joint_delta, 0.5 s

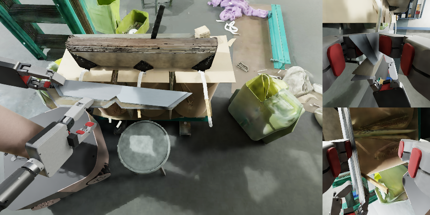R joints -119 93 -118 65 -43 19 -74, 340 -83 545, 57 66 -50, -36 -34 -87, 106. L joints -49 -95 145 -67 -37 -45 -32, 289 66 593, 82 -45 -35, 29 -19 94, 11. Camera 502 -482 1174, 16 42 -89, 90 -42 -3

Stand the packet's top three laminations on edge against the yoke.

R499499492511494486510501 L508474484519522489494499
